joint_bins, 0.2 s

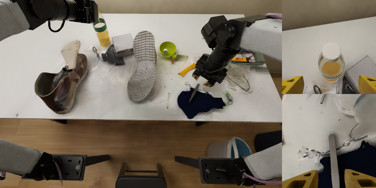R joints 14 105 76 -61 1 52, 321 -231 67, 1 -2 -100, -62 -79 1, 27. L joints -11 102 85 -19 -1 -1, 509 209 221, 79 -15 -59, -18 -98 1, 58. Camera 57 2 542, 39 1 -92, 2 -100 -1

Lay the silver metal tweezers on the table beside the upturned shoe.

127 133 118 142 128 124 76 128 128 128 128 128 128 157
